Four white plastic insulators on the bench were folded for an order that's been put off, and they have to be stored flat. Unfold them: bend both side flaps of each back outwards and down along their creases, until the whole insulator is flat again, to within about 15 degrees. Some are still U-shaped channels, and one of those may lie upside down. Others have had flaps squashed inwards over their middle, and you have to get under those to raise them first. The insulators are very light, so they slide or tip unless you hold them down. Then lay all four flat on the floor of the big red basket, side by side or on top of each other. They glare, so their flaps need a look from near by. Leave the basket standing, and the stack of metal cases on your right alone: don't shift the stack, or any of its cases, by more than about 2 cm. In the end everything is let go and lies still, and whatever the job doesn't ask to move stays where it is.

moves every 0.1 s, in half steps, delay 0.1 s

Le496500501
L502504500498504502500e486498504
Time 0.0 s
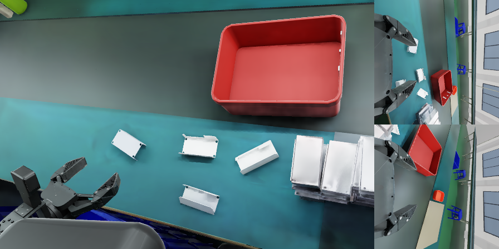C559 R544662331489559580599501513108e531651210 L378663301536558572590497457109e365625173

L502510500496508503500e473494508
L502516500495510505500e459490513
L502520502493514507500e448486518
L504524501493516507500e437482526
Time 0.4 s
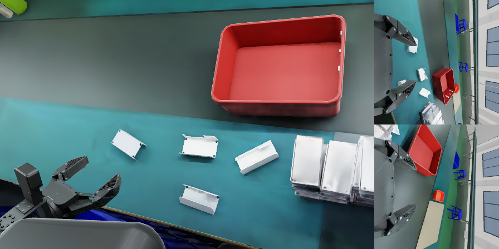C559 R544662331489559580599501513108e531651210 L378666302539562568587498451109e357623176

L504528501491520509500e430476531
L502532500490522512500e423472541
L502534502488524512500e419466551
L500536502486526514500e417462562
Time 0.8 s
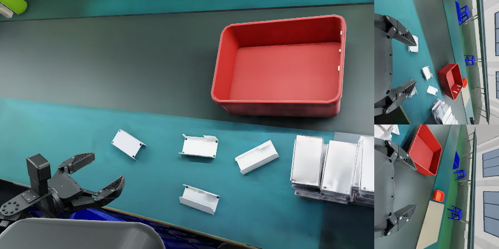C559 R544662331489559580599501513108e531651210 L379671302543568559580501440109e345619183

L498536502486526516500e418458572
L499538504487528518500e424452579
L501540504487530518500e428450593
L501538508485530519500e435446602
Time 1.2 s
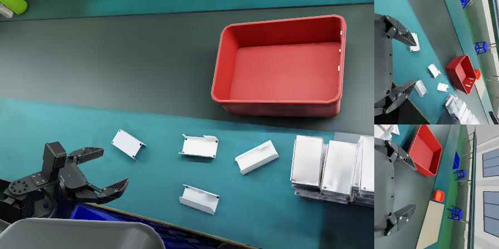C559 R544662331489559580599501513108e531651210 L379679303545579541564504423109e327608201

L499538508485530521500e445446612
L498536512487530522500e456444618
L502536514487530522500e469444624
L505534517487532522500e482446628
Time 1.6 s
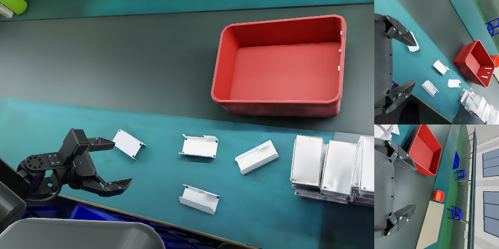C559 R544662331489559580599501513108e531651210 L379685306540588526548504413109e318598221

L507532519490532524500e497448630
L509532521490530524500e511450630
L516530522491530522500e524456626
L520528523493530521500e535462620
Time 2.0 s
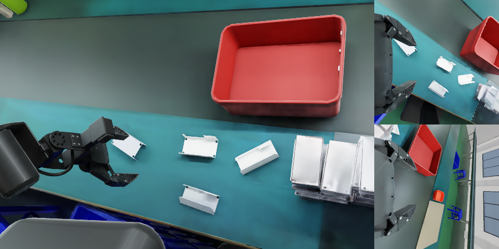C559 R544662331489559580599501513108e531651210 L382692311527596510524503403109e320587251

L522526523493528521500e547464614
L526520526495528521500e556468609
L530522524497526519500e560474598
L534522521499524516500e565478587
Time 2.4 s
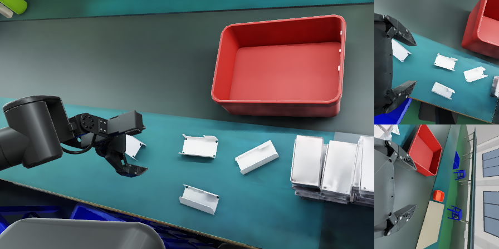C559 R544662331489559580599501513108e531651210 L388697316515599503504502400109e330581273

L533520517498524514500e565482577
L535518515498522514500e565486567
L532516513498518512500e564490557
L532514511500516510500e558494547
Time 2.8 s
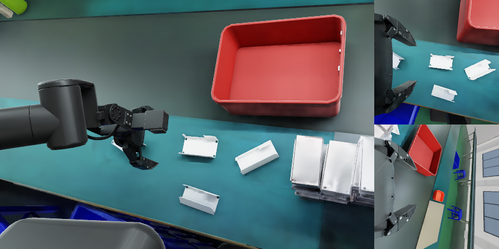C559 R544662331489559580599501513108e531651210 L395700319505600500489500401109e342578287

L528512510501514508500e548496537
L523512504501512506500e541498528
L517508503499508504500e529498520
L508506501e518500511
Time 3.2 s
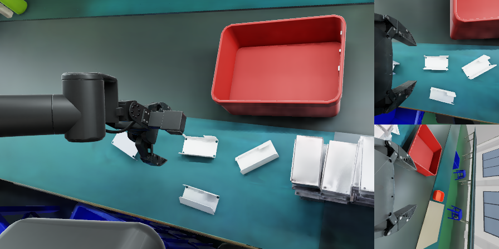C559 R544662331489559580599501513108e531651210 L400702320501600500480500402109e350577293

L504504499e507500505
hold
hold
hold
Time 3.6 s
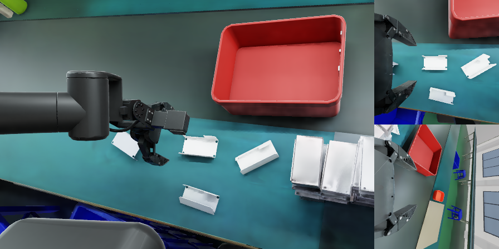C559 R544662331489559580599501513108e531651210 L400702320500600500480500402109e352576294

hold
L504496499498502502490
L508492497496502503490
L516488497490500502471
L520488499488500502476
L523492504488500502464
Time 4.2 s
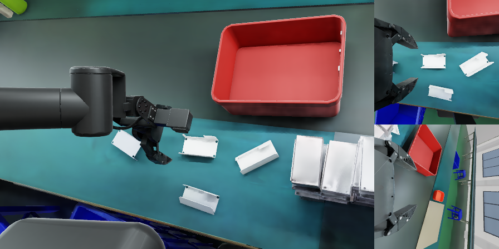C559 R544662331489559580599501513108e531651210 L403701319498600493479493402084e356576296

L522496500488500502475
L522502500488500502465
L524506498486500502475
L524508498486500504464
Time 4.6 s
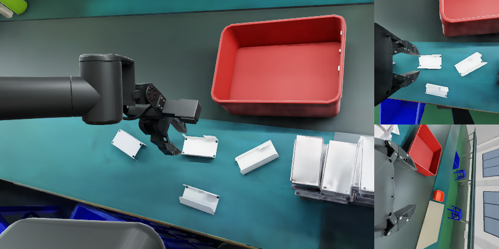C559 R544662331489559580599501513108e531651210 L407701319497599485480485403051e361576299

L522510498486500504474
L522514498486500502464
L522516498486500502475
L514522498492500501487
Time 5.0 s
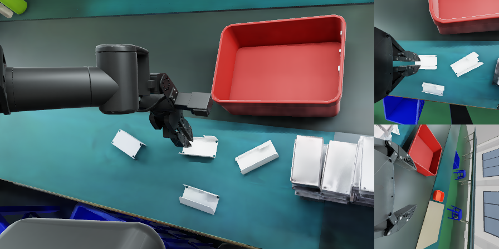C559 R544662331489559580599501513108e531651210 L411703318494596474480473406000e369580302

L506524499
L500518498
L500516500
L500516502
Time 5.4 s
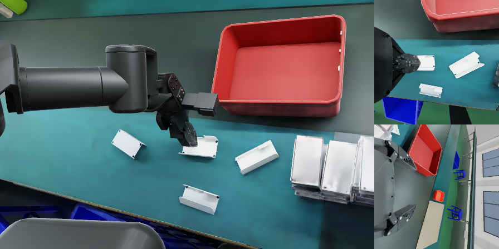C559 R544662331489559580599501513108e531651210 L412707318494596473481472406000e371583303

L500514500
L498508500
L498506500
L500506500
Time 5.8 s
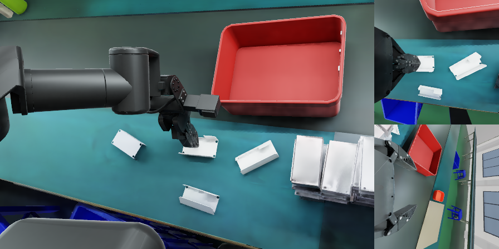C559 R544662331489559580599501513108e531651210 L412709318494596473481472406000e372585303

L500508500
L500508500
L498508502
L498506502
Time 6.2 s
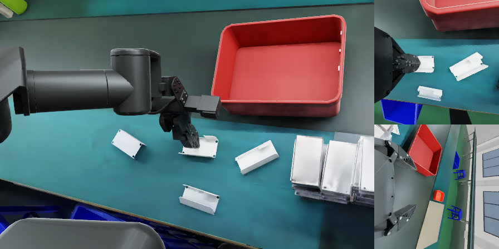C559 R544662331489559580599501513108e531651210 L412710318495596472481472406000e372585303

L498508500
L498508500
L498506500
L498506500
L498506500
L498506500
L498506500
L498506500
L498506500
L498506500
L498506500
L498506500
L498506500
L498506500
L497504494504500499514
L496502488504500499513
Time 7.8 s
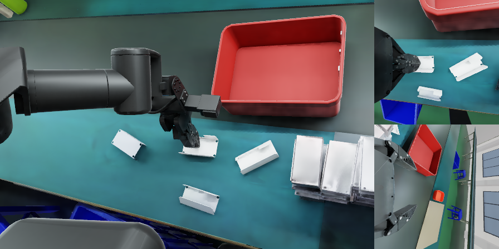C559 R544662331489559580599501513108e531651210 L412710318495596473481472406000e372585303

L495504485514502498518
L496506486524502496512
L496510486529502493511
L496510486529500493508
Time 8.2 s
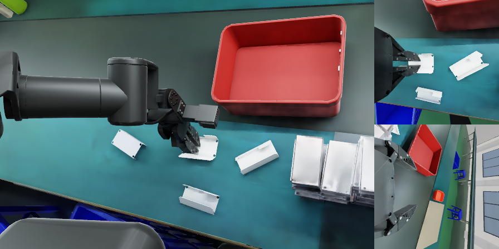C559 R544662331489559580599501513108e531651210 L412711317498599489480489403016e367584301

L494510489521500495506
L494508487514500498500
L494504489512500498500
L494504491510500498500
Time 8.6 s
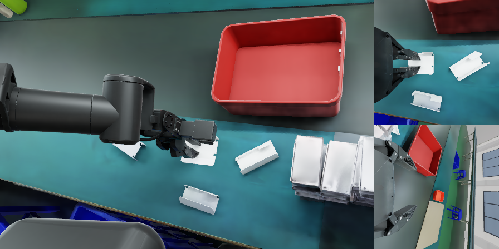C559 R544662331489559580599501513108e531651210 L412711317501600504480504402022e362585299

L495504495508500499511
L498506498506500499511
L498506500502500500516
L496508501498500500511
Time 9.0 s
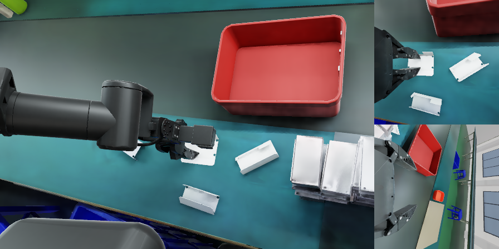C559 R544662331489559580599501513108e531651210 L413711318502600509480510403034e360586299

L496510499492500501511
L495512497486500504507
L495512493486500504500
L494510491488500504500
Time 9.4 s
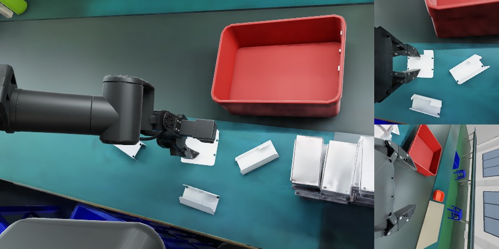C559 R544662331489559580599501513108e531651210 L413712320501600503480504402045e362586299

L494508491492500503500
L494506491
L506498487498500500507
L518490485498500500507
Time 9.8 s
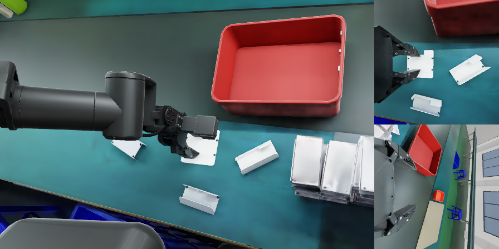C559 R544662331489559580599501513108e531651210 L413712319500600501480501402047e363587300

L517492491498456500519
L510494500500412500516
L504500501500396498525
L506502501499402496518
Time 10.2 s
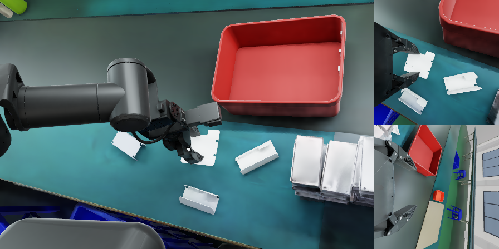C559 R544662331489559580599501513108e531651210 L415711317499600500531501405068e362593299

L500502502500438498512
L496502503500434500519
L500500502500408500515
L492504503500396500525
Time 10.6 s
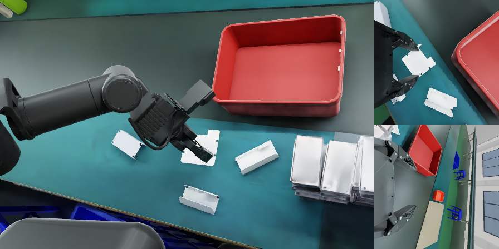C559 R544662331489559580599501513108e531651210 L416710318500600500579500438090e357601294

L494504499500396500518
L497512492498442498512
L498518490498486498505
L500514498
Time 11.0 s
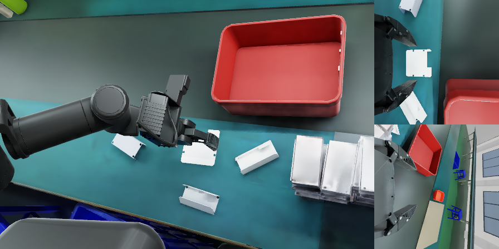C559 R544662331489559580599501513108e531651210 L415712318500600500598500479109e351605289

L500512502
L500512500
L500512500
L500512500
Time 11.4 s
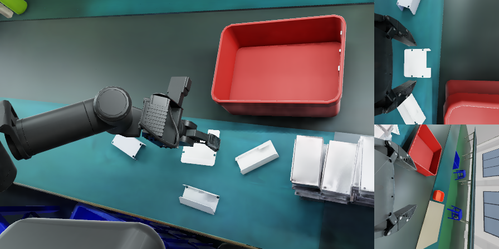C559 R544662331489559580599501513108e531651210 L415714318500600500598500480109e351606289

L500510500
L502506500
hold
hold
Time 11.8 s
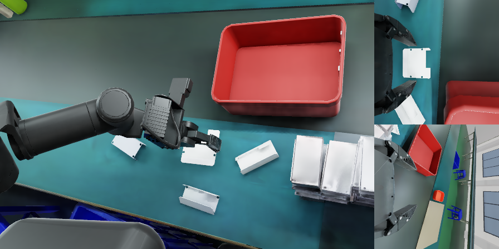C559 R544662331489559580599501513108e531651210 L415716318500600500598500480109e352607289

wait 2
L501510504
L501520508
L499518504
L498512500
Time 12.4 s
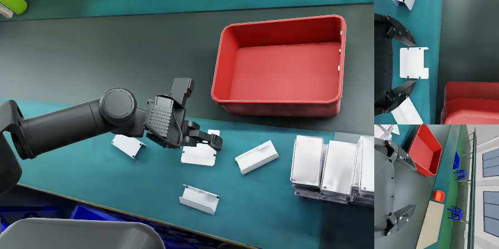C559 R544662331489559580599501513108e531651210 L415718319500600500598500480109e353608290

L500500498500500500492
L500492498500500500492
L500490500500500500480
L498492500500500500482
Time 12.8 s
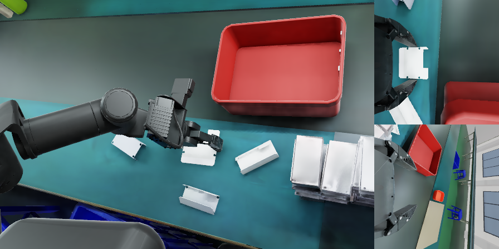C559 R544662331489559580599501513108e531651210 L415718319500600500598500480103e353608290

L498498498500500500486
L497498496500500500490
L497490496500500500490
L498480498498500500490
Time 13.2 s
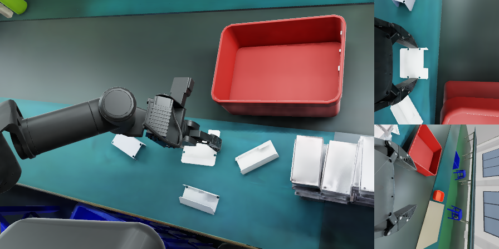C559 R544662331489559580599501513108e531651210 L415717318500600500598500480098e352606290

L498444502
L501412504
L503438508
L503478506
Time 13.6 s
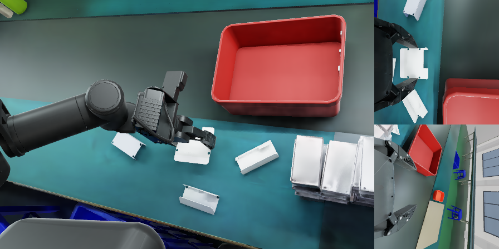C559 R544662331489559580599501513108e531651210 L415705319500600500598500480098e349602289

hold
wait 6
L507478505502502500490
L514458510
L530428522506504499490
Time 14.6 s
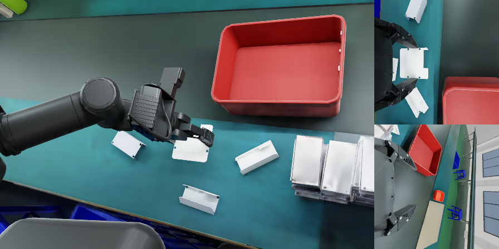C559 R544662331489559580599501513108e531651210 L416702319500600500598500479098e349600290

L539408530508508499490
L557408541512508496490
L568418548514508496490
L570446545512506496490
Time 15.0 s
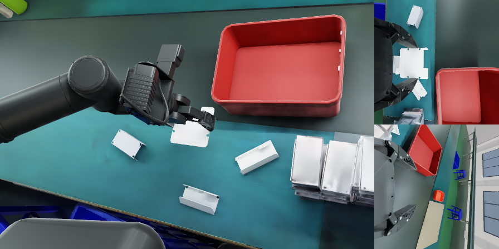C559 R544662331489559580599501513108e531651210 L424686325501600505597501475098e352594293

L564466546512504496490
L557478541510504496490
L562484543512504496490
L564492544512502496490
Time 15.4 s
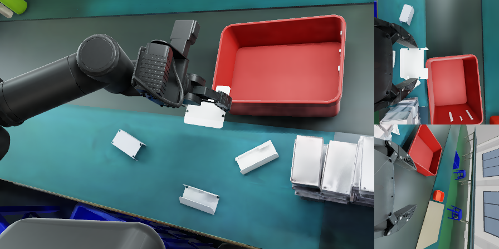C559 R544662331489559580599501513108e531651210 L437679333503599512596500472098e361592298

L564496542512502496490
L564496542512502496490
L564498542510502496490
L564498542510502496490
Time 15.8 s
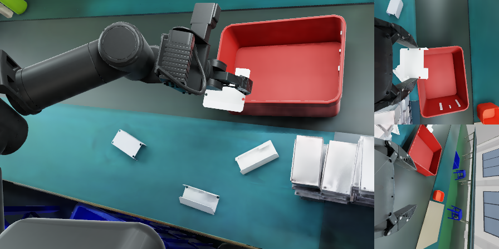C559 R544662331489559580599501513108e531651210 L449679341506598520595501470098e371592302

L564500542512502496490
L564504542512502496490
L561508541510502496490
L552528536508502497490
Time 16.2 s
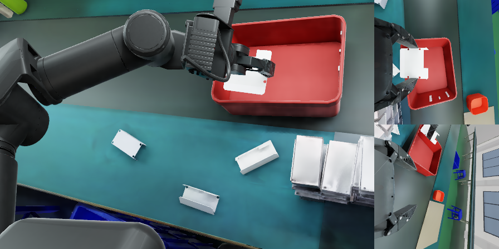C559 R544662331489559580599501513108e531651210 L464679351509595528595500468098e384593304

L546546531508502497490
L539554526506502499490
L525562518
L512570512
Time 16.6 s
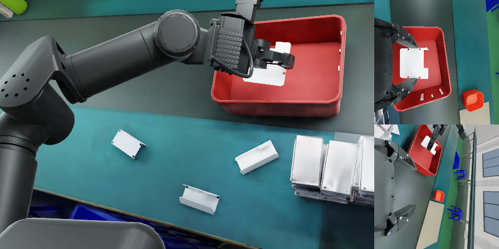C559 R544662331489559580599501513108e531651210 L472688357512594532594500466098e394597304

L503576508500502500490
L502546502
L500540502
L505542505
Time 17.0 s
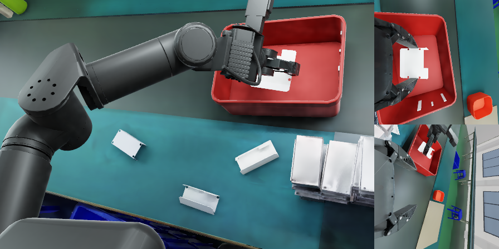C559 R544662331489559580599501513108e531651210 L472699359512594533594500466098e400602302

L502548500
L502538502
L502530502
L502524502
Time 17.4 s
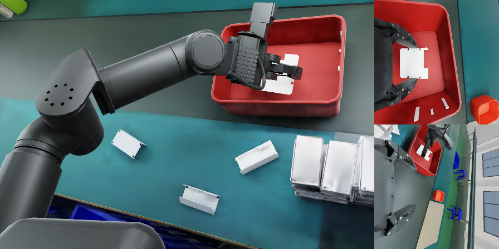C559 R544662331489559580599501513108e531651210 L472706359512594532594500466098e403605301

L502520500
L502516500e507520491
L502514500e505520491
L505514495
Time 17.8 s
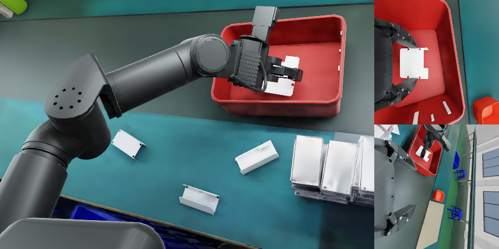C559 R544662331489559580599501513108e531651210 L472710360511594532594501465098e405608300

L506512497
L506512497
L502510500
L502506500500500500514
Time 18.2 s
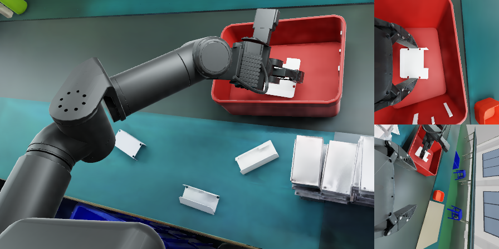C559 R544662331489559580599501513108e531651210 L472712359512594532594500466098e406609299

L502502500500500500511
L504502497500502500509
L502502498500502500505
hold
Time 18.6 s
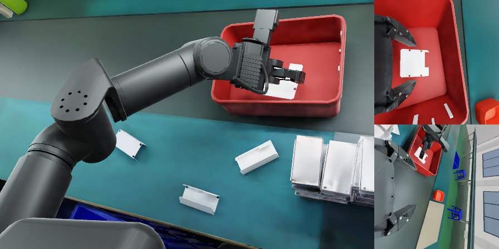C559 R544662331489559580599501513108e531651210 L472712359512594532594500465108e406609299

hold
hold
L502476498
L499452494
L491412495500502498500
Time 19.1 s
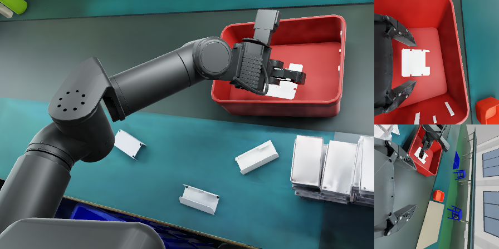C559 R544662331489559580599501513108e531651210 L472708358511594532594501465109e402607300

L485388492500504498500
L456394489498506500500
L430414481496506501500
L420452482494504503500
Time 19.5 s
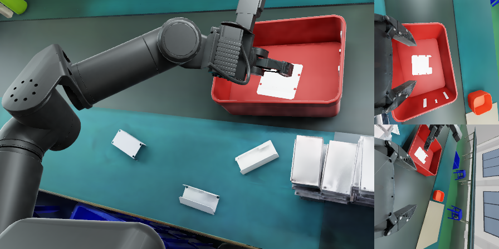C559 R544662331489559580599501513108e531651210 L463689355512595529592500462109e388599303

L428478483494504501500
L432490481494502501500
L450494490
L452496490496502503500
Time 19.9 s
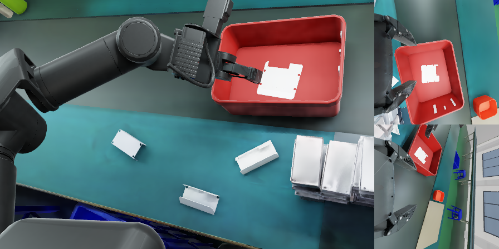C559 R544662331489559580599501513108e531651210 L451686352511596526592500460109e375596302

L439498484496504503500
L425498486496502503500
L447498488
L450500490496502503500
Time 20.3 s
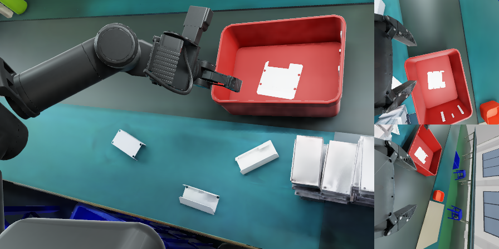C559 R544662331489559580599501513108e531651210 L438686348510597523591500459109e365594300

L441502483494502503500
L425504486494502503500
L450502490
L450504490496502503500
